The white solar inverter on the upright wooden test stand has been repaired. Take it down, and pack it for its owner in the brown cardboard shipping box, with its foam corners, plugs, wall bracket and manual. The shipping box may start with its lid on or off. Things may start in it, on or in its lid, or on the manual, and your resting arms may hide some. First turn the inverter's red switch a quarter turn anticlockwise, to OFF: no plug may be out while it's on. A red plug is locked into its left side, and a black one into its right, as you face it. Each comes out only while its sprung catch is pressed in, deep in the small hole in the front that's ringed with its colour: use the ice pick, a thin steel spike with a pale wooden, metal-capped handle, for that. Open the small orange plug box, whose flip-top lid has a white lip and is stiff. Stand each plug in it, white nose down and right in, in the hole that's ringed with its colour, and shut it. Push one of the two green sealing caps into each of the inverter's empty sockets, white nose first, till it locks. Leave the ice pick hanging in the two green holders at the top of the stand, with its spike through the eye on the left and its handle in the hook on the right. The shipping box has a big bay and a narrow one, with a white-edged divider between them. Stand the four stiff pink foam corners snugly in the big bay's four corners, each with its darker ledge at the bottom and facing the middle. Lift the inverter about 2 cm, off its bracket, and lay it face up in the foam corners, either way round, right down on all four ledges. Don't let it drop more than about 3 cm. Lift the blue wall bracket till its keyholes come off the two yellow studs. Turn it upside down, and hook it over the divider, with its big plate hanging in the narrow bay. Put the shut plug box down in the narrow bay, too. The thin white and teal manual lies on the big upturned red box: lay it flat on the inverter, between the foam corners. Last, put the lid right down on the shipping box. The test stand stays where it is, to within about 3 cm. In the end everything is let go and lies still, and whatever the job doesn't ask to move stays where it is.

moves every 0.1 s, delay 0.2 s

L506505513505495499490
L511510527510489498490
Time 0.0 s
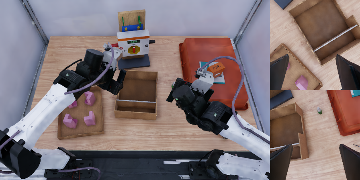C559 R549684352509549586594524477087 L480682368545566560581499441086

L513510529511488497492
L518508538514486495489
L519501544518483493489
L518496540518485492492
L519498542519484492489
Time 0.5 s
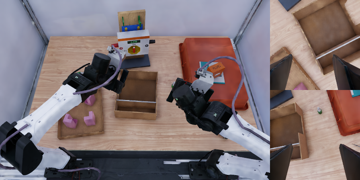C559 R549684352509549586594524477087 L483689375537562570587504451067

L519497545520482492489
L516494540519484492492
L517496542519483492489
L516496543520482491490
L515491538519484491492
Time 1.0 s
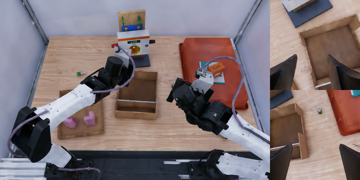C559 R549684352509549586594524477087 L488695388525549583594509466053

L516494539519483491488
L516492541521482490489
L515488536520484491492
L517488539521483490494
L519480542523483489494
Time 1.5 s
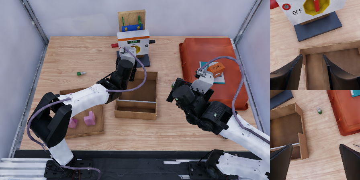C559 R549684352509549586594524477087 L493703400510535593598511485035

L518472539523485488500
L516476536521486490500
L512478530518487491500
L513477529518488492500
L512480524515490493500
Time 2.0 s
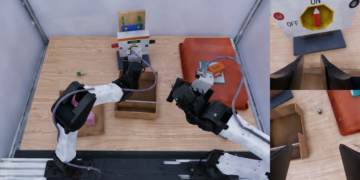C559 R549684352509549586594524477087 L497706412496519598600507503030

L508481519512493495500
L505480516509495495500
L503478515508497496500
L502479515506498496500
L501483515505498497500
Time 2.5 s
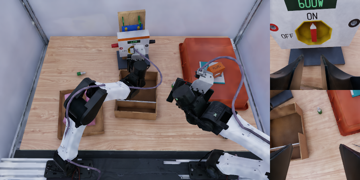C559 R549684352509549586594524477087 L500705419489509599599503511030

L500487515504498498500
L498489516504498498500
L497491513503498499500
L498491510503499499500
L500489507503499498500
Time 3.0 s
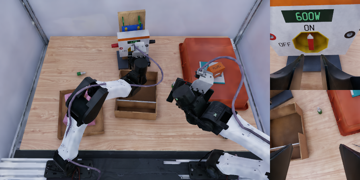C559 R549684352509549586594524477087 L500704422488508599599502512030

L501488506503500498500
L501488506503500498500
L501488506503500498500
L501489506503500498500
L500493505
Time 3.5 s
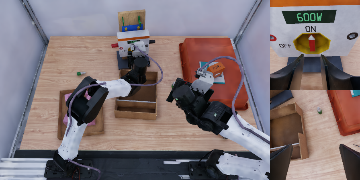C559 R549684352509549586594524477087 L500703423488507599599501512030

L500497503
hold
hold
hold
hold
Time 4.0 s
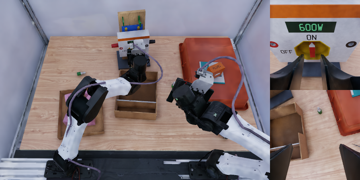C559 R549684352509549586594524477087 L499701424487505599599500513030

hold
L500501502
L499502505
L499502505
L499503507500500501500
L499503507
L500501506
L500501506
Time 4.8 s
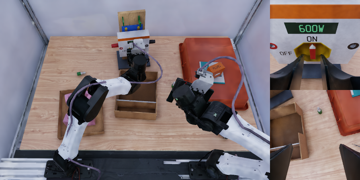C559 R549684352509549586594524477087 L499702426486505599599500514030

L499499507
L499499506
L499501504
L500503501
L501503500
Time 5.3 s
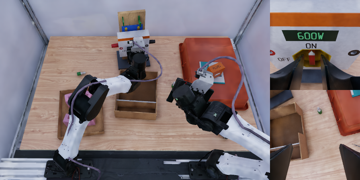C559 R549684352509549586594524477087 L499701428486504599599499514030

L501503500
L501503500
L501504499
L500504499
L500504499
L500503499
L500502500
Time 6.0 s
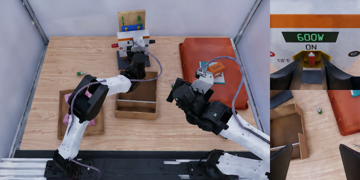C559 R549684352509549586594524477087 L499701428487504599599500513030

hold
hold
hold
hold
hold
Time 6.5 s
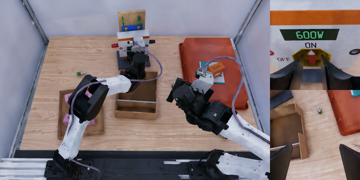C559 R549684352509549586594524477087 L499702428487505599599501513030

L500499500500500500477
L500499500500500500477
L500499500500500500484
hold
hold
hold
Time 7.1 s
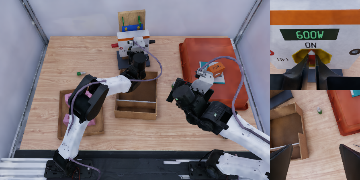C559 R549684352509549586594524477087 L499702428487505599599501513010

L500499500501499488500
L500499500503499476500
L500499500505498455500
L500499500508498438500
L499499499509499426500
L499499498510499420500
L499499498510499417500
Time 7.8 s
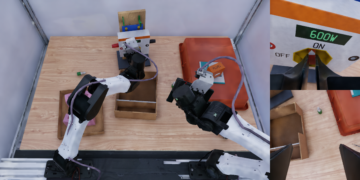C559 R549684352509549586594524477087 L499702429485505599590459516010

L499499499510499415500
L498499499509499424500
L498499498508499433500
L498499499507499448500
L498499499506499459500
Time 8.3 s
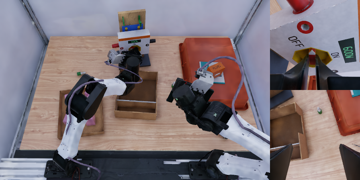C559 R549684352509549586594524477087 L499703428486507599525404510010

L497499499505500473500
L497499499504500483500
L496499498502501494516
L496500498501501502516
L496500498501500503513
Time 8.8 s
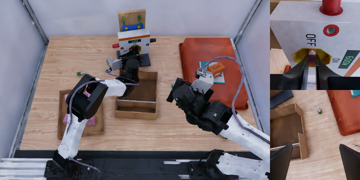C559 R549684352509549586594524477087 L500703429487507599496400506012

L497500497501500503500
L497500497
L497500497
L497500497
L497500497
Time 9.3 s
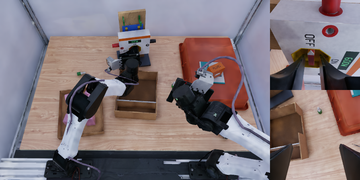C559 R549684352509549586594524477087 L500703429487506599498400506025

L497501497
L497502497
L497502497
L498499498
L499497499
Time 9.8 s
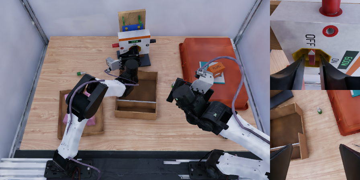C559 R549684352509549586594524477087 L499703428487506599498400506025

L499496500
L500496500
R512502508499495498500 L500496495
R524504517498491496500 L501496489
R532505523498487496500 L502496485
R531501526500482496500 L505488477
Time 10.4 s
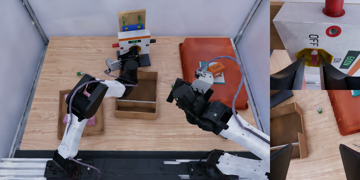C559 R552686353509552585595521477087 L499705428487506599499400506025

R522499527500476496500 L507484470
R518499528501473495500 L511481465
R517498530501472495500 L510480475
R516499531502471495500 L505483486502500498500
R516499531502471495500 L501489495
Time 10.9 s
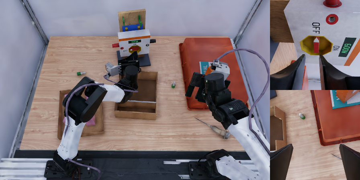C559 R570689361503556583598515486087 L500703418488507599500400507025

R517496532504471495500 L499495497
R519491533505471495500 L500495498
R520482535508472495500 L500495498
R522476538510473495500 L500495498
R524478538510473494500 L501495498
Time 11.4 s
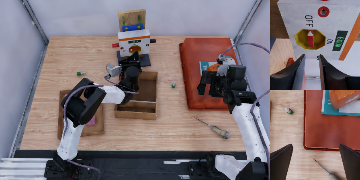C559 R583697370488565575599511506087 L500701418488506599499400506025

R525483535509474494500 L501497498
R525486532507475494500 L502500499
R522488527506477495500 L503502499
R518488523505479495500 L503503499
R514489518505481496500 L502503499
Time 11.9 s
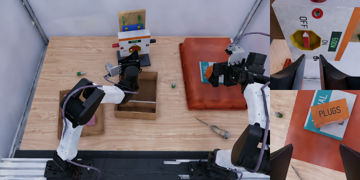C559 R596696382475564572596505528087 L500699417487505599498400505025

R507489512505485497500 L501503500
R500491512505489499500 L500503500
R495493512505492500500 L500503500
R493493514505493501500 L500503500
R493493515505494501500 L500502500
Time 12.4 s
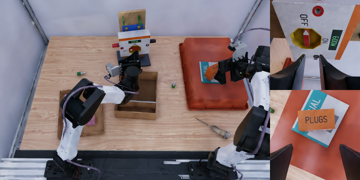C559 R601698386469566569592501540087 L500699417488505599498400505025

R494491516506495500500
R493490518507495500500
R494489519508495500500
R496488519508496500500
R497487517507497500500
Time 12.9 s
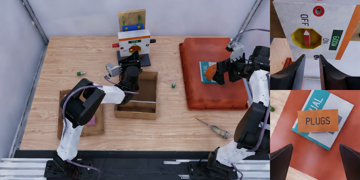C559 R599701387467567567591503542087 L500699417488505599498400505025

R497485515507497500500
R497484514507497500500
R498483513508497500500
R499484513507497500500
R498486512507497500500
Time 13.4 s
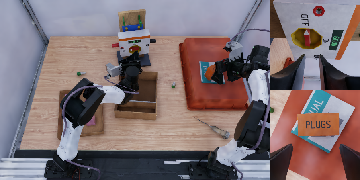C559 R599701388467567567591503542087 L500700417488506599498400505025

R498490508505498500500
R497496504503498500500
R498499500
hold
hold
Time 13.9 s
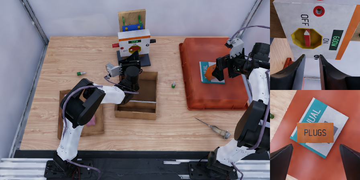C559 R599697392465562570590500544087 L500700417488506599498400505025

R500501498
R501501498
R501501498
R500501498
hold
R500501498
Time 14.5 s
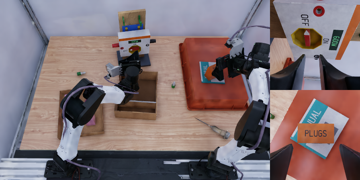C559 R599697392465562570589500545087 L500700417488506599498400505025

R500501498
R498506504
R496509508
R494512511
R496512510
R498514509498503500500
R500513508498504500500
R500514509498504500500
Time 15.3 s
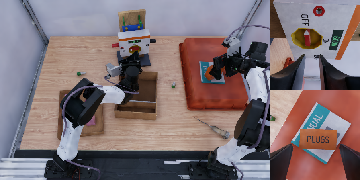C559 R596698394464561570588499547087 L500700417488506599498400505025

R499516509498504500500
R500517508497504500500
R500517507497504500500
R501515505497503501500
R502513503497503501500
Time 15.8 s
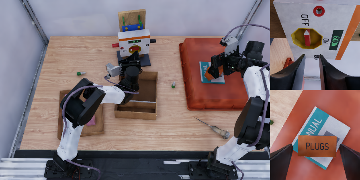C559 R595700397465561571589498546087 L500700417488506599498400505025

R502512501498503501500
R502510501498503500500
R502510500498503500500
R502510499497503501500
R501510499497503501500
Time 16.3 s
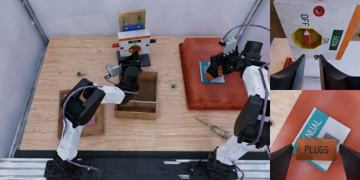C559 R595700398465561571589498546087 L500700417488506599498400505025

R501508500
R500505500
hold
hold
hold
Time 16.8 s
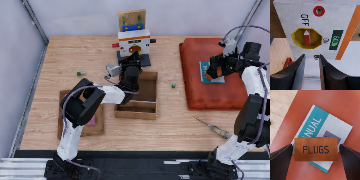C559 R596703398467563570590500543087 L500700417488506599498400505025

hold
L500498490502505507500
L500496480504509513500
L500492471506513519505
L503475469510516520505
L506459468513518518506
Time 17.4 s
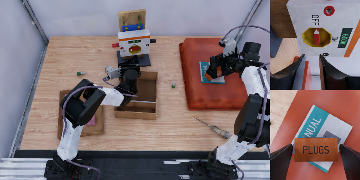C559 R595703398467563570590500543087 L498708412492509599511401510026

L508455467515519518500
L508461466514520520505
L509468466513520521500
L509472466513520522505
L509472465513520522500
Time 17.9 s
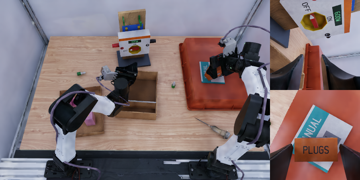C559 R595703398467563570590500543087 L498702400512502599536407498035

R500499500500499500460 L508474465513520522500
R500500500500499500460 L508475465513520522500
R497485497501500501460 L507478466512519521505
R494470494501500501460 L507484466511518522505
R494467494501500501460 L506490474508514518500
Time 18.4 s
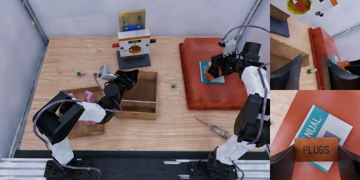C559 R595703398467563570590500543070 L499697388533499594556420479038

R483465485501500503460 L506493476507513517500
R474465479504501505490 L506496477506513516500
R466467471504502507490 L505497474506513517500
R473477476503502507490 L505495480505511512500
R474484477502503508490 L505494480505511512505
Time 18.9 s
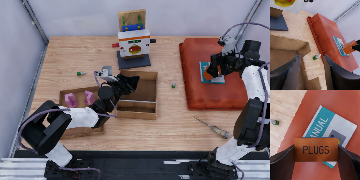C559 R589697392464562570590503544070 L500696380547502588567434466042

R474491477502503508490 L505496480505511513505
R466495471501503510490 L503498476505512515500
R474489480504502507490 L503496481505510512500
R475482484506503507490 L503496480505510512500
R476484485507504507490 L504499479505510513500
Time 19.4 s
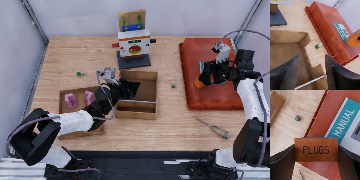C559 R577696380459561568589513543070 L500694373556506583571446455046

R470490478505505508490 L503501475505512515500
R476490483505504506490 L503498480505510512500
R477487485505504507490 L502498481505510512505
R478488486506506507490 L502501480504510513505
R473493480505506509490 L503502476505512515500
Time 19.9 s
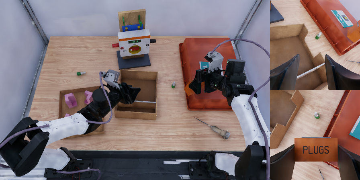C559 R566695371455555570588518543070 L501694367563511577573458446047

R478492485505505507490 L502499481504510511500
R479489487505505508490 L502498481505510512500
R479490488505507508490 L502500480505510513500
R473494482505507509490 L502500477505512514500
R478493486505505507490 L503495482505510510500
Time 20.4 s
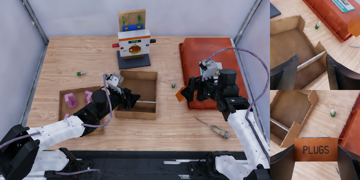C559 R557696363453551572588525540070 L501697360568520570572471437051

R480490488506507508490 L502494483505509510506
R480491490505508509490 L503494482506510511506
R473495484505508510490 L504493479507512513500
R479492488505507508490 L504488485506509509500
R481490491505509509490 L504486486507510509500
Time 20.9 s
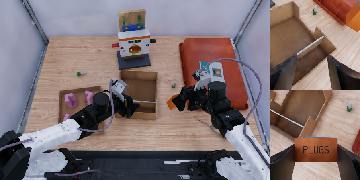C559 R545698351448548571585532542070 L500700352572530562568484429056

R481491493505511510490 L504487485507510510500
R475495487505511511490 L504488481507512511500
R480493491505509510490 L505485486506509508500
R482490494506511511490 L504486486506509508500
R483489496506514512490 L503488485506509509500
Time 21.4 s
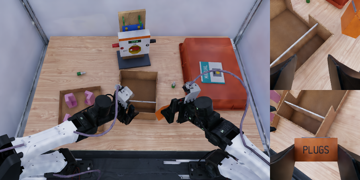C559 R533701339443545569582537543070 L500702345574538555561497421056

R475492489506513513490 L503489481507511511500
R480491492506510512490 L503486487507508508500
R483492497506513513490 L502486488507508508500
R483493499506515514490 L501488488507508509500
R478497494505514513490 L501488486507508510500
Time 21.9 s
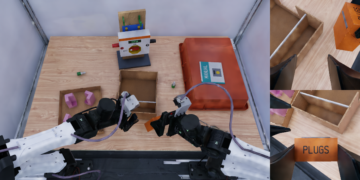C559 R524703332442539572580543542070 L501703338575547547550506414056

R479496494504511512490 L502486489507507508500
R491489506504512512490 L501487487507508509500
R500484514504512511490 L501489486507508510500
R503481514504510510490 L501489485507509511500
R502483511503508509490 L501488491506506507500
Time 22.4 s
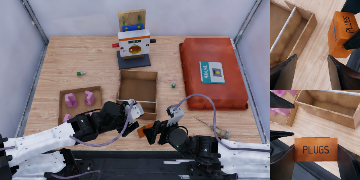C559 R517707326444536574580545539070 L501705331572556541538516409056

R502486510503507507490 L500489494506504506500
R502487509503507506490 L500491495505504506500
R502489508502505505490 L502490493505504506500
R502492505502504503490 L504488494504504505500
R501495503 L504490495504504505500
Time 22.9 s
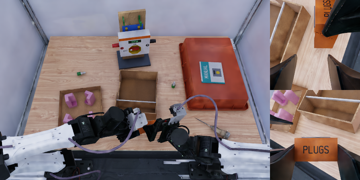C559 R517704328446531578580549536070 L500705326569563537528524407056

L503491495504504505500
L503491496504503504500
R499501498 L503489499503502501500
R499502498 L504488502503501500500
R499502498 L505487504503500498500
